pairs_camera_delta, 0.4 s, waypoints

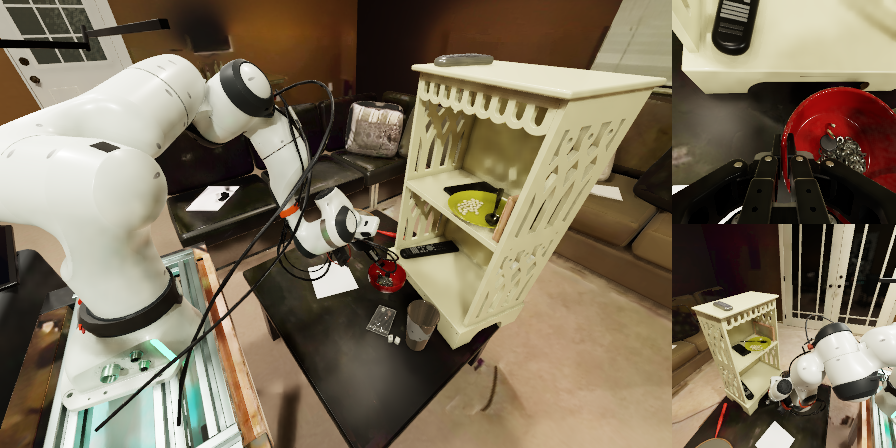R 156 140 950, 55 66 51, 30 41 -86, 8. Camera 832, -2 -81 -59

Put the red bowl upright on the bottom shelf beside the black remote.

position x=+108 y=-5 z=+12 rotation rx=-0.3 ry=-17.8 rz=-12.0 grip=-8
